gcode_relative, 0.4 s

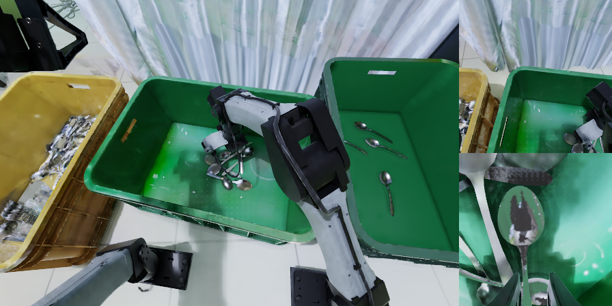R 395 65 64, 9 7 -99, 81 57 11, 22. L 275 283 521, 84 3 -54, 3 -100 0, 98. Camera 56 -3 653, 46 11 -88, 12 -99 -6

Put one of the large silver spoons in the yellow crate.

T1 G91 G1 X-0.1 Y0.0 Z0.4 A-0.1 B0.1 C0.0 S20.2
T2 G91 G1 X0.0 Y0.0 Z0.0 A0.0 B0.0 C0.0 S98.2
